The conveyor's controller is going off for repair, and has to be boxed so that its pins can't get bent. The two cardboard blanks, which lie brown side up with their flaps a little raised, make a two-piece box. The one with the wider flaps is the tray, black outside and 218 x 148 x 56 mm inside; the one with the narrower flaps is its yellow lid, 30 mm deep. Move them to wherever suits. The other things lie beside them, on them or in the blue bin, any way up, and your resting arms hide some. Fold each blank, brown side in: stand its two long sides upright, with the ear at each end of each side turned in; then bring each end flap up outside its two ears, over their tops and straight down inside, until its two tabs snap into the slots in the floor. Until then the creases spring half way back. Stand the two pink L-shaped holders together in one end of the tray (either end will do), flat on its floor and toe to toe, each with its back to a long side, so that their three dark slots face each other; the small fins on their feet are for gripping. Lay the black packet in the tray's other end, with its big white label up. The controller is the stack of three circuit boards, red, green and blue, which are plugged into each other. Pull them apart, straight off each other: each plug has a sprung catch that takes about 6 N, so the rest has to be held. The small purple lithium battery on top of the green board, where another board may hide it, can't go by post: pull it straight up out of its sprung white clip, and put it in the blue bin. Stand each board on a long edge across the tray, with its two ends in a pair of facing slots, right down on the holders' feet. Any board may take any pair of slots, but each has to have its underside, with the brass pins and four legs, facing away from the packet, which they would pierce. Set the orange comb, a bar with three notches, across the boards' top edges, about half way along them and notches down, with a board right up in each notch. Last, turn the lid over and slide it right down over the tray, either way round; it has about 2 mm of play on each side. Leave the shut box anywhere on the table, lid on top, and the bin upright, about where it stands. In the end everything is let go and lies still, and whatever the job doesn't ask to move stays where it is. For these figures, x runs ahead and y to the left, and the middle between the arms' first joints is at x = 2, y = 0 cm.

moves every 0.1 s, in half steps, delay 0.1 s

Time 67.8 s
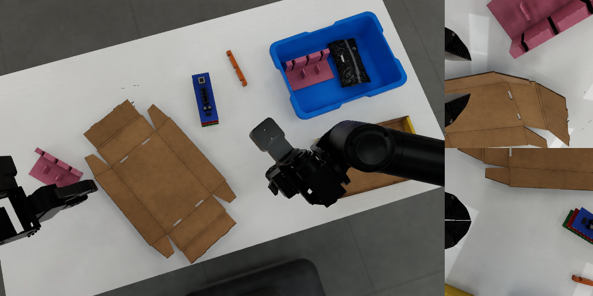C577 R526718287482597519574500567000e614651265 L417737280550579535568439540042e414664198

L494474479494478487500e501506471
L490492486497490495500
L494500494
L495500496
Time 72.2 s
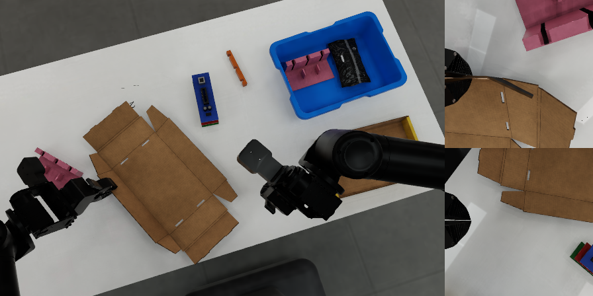C577 R522719275481598512560502580000e609653267 L428746283540586533562448559003e417667193

R462510401491448495500e441504531 L537488464472482526498
R449524375489440496500e420510532 L557492452470480526498
R455534383491442495500 L559492450471478524498
R475524430493466496500 L558494448473478518498
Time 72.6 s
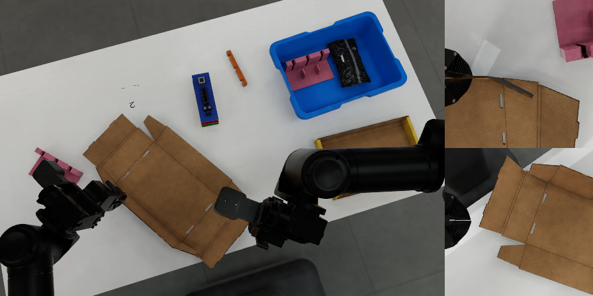C577 R514722255482598500529506596000e599655271 L434744275518597517561476576003e424674185

R491508478498492499500 L557496450476478515498e524512472
R501502504e501482515 L551500448481478513498e473482474
Re500478519 L548500445482480511498
L535506459487488506498
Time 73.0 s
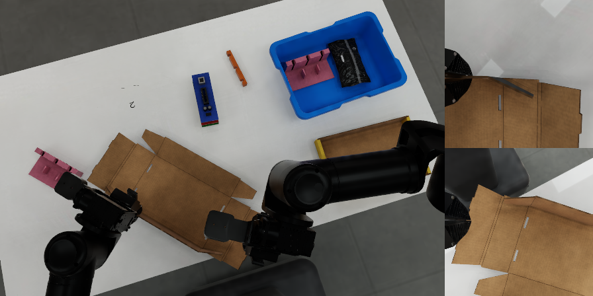C577 R512724249483598496520507598000e593656273 L445744263504600500546498589003e426675180

L523506481497496503498
L508504494e483488501
L504502495e482488502
hold
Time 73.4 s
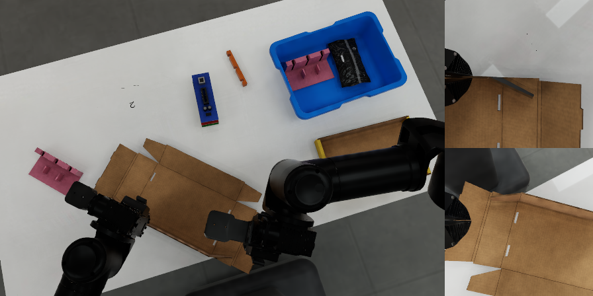C577 R512724249483598496520507598000e593655274 L447744261503600499544500590003e422672180

hold
hold
hold
R482508479494474504500
